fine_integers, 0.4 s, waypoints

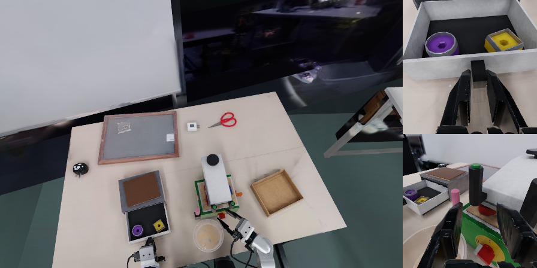R 251 -88 147, 62 78 -9, 79 -62 1, 39. L 165 192 37, 87 18 -46, 20 -98 0, 16. Camera 73 -4 1067, 50 1 -87, 3 -100 1
25139,-8797,14738,-17654,-8629,-16223,3914,16462,19174,3734,-25901,-2580,-15658,1567

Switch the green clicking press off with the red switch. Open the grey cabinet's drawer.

25225,-8219,15956,-17241,-7773,-16976,3900,15756,18967,3834,-25916,-2529,-15649,396
